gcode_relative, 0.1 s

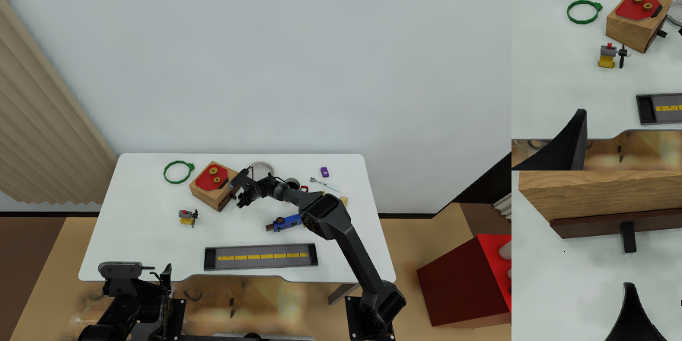R 433 74 94, 31 39 -87, 78 -63 0, 37. L 81 302 345, 78 -1 -63, -1 -100 1, 100. Camera -110 18 1065, 57 1 -82, 0 -100 -1

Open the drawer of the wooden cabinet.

T1 G91 G1 X2.9 Y5.0 Z-3.0 A0.0 B-0.1 C0.7 S36.0
